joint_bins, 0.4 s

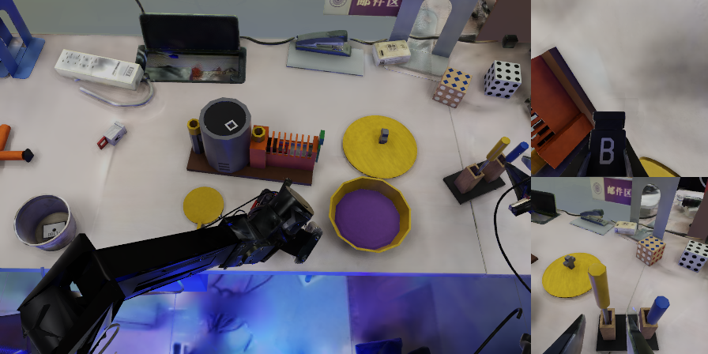R joints -41 87 52 -6 -57 -37, 369 -439 169, 86 36 -37, 39 -92 0, 33. L joints -52 112 71 -17 -29 79, 347 -9 47, 64 -7 -76, -64 50 -58, 26. Camera -11 8 840, 47 -2 -88, -2 -100 1

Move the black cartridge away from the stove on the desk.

126 124 108 168 118 149 99 123 127 121 139 118 70 0
